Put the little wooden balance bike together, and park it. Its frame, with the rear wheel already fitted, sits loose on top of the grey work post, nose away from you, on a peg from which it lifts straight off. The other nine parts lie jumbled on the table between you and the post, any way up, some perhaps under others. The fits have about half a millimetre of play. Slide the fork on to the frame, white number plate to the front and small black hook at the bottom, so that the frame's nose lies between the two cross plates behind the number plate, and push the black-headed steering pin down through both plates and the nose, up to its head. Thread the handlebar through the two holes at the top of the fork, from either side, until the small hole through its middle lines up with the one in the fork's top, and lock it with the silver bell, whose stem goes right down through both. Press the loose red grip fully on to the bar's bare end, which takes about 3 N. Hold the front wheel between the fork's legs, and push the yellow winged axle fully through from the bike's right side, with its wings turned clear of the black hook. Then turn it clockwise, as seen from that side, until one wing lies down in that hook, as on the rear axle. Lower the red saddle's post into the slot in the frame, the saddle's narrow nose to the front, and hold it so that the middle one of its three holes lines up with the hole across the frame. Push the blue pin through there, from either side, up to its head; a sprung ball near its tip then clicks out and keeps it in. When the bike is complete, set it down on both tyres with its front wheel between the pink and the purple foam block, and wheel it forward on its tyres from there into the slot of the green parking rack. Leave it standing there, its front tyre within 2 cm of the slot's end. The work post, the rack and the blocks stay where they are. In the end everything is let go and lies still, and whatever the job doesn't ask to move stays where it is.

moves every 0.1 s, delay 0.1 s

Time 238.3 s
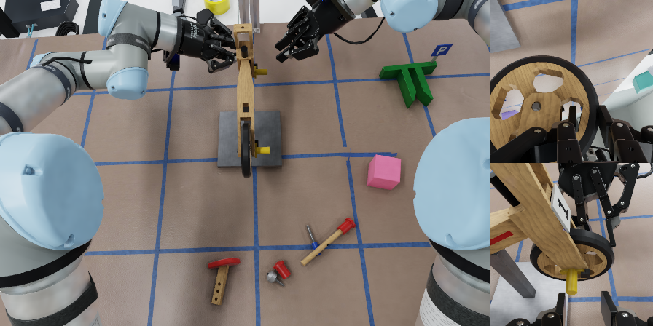C566 R509652388428569491497509600036 L490658395583554517496475597025

L494498503
L489495501
L473484497
L458473493
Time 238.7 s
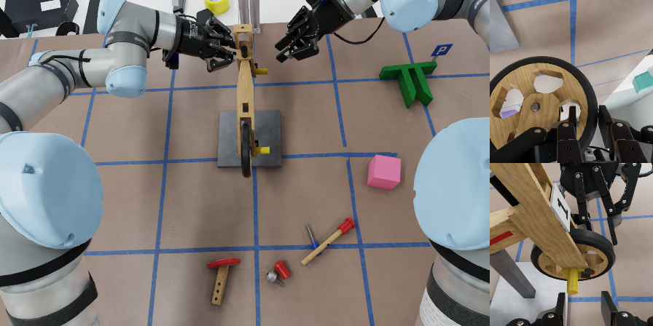C566 R509652388428569491497509600036 L488657396583554516497476597025

L462475493
L471481494
L483489496
L492494498
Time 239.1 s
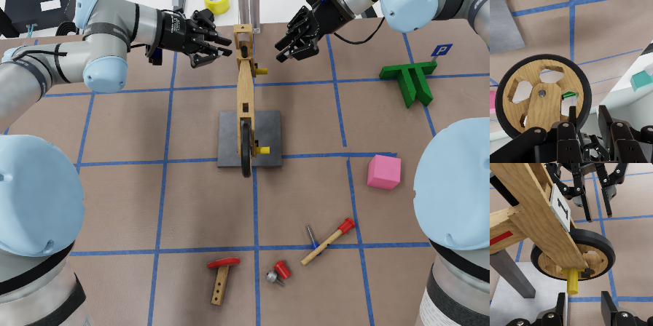C566 R509652388428569491497509600036 L480651394583554517497476597025

L496498499
hold
hold
hold
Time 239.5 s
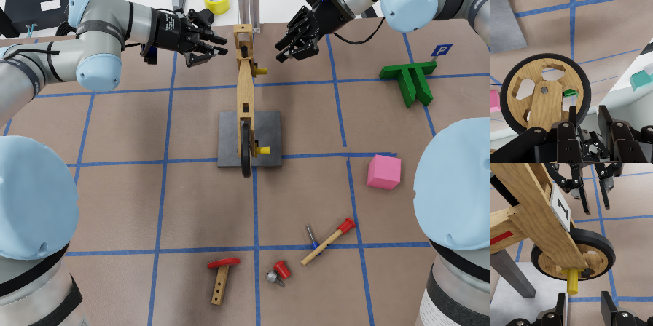C566 R509652388428569491497509600036 L479651394583554517497476597025

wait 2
R499500492500499498500
R498500471501496493500
R497499439501491484500
R500498404503486476500
R508498372504481468500
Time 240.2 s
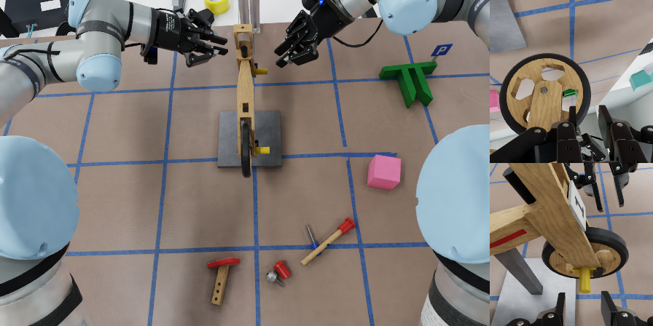C566 R509652379434575489493509599036 L479651394583554517496475597025

R509499392503484473500
R519499379504482469500
R529501374505481468500
R526501400504485474500
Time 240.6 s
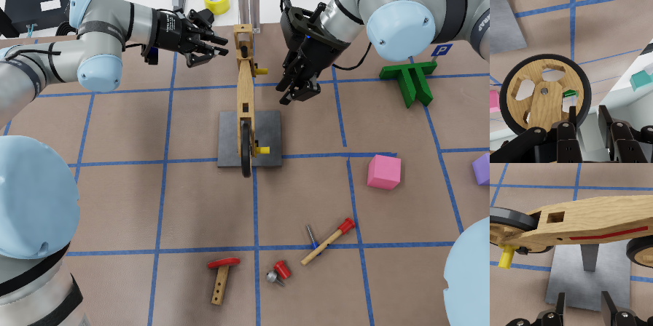C566 R511652350457589483481510598036 L479651394583554517497476597025

R533501398505484474500
R535502408505485476500
R531502423504487480500
R523501446503491485500
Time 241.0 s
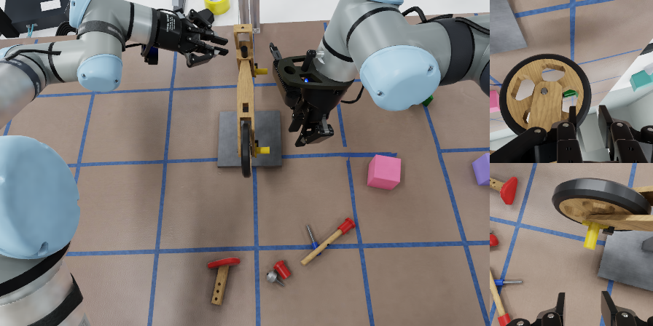C566 R519652326480596482470511595036 L479651394583554516497476597025

R515501467502494491500
R508500483501497495500
R504500492
R502500496
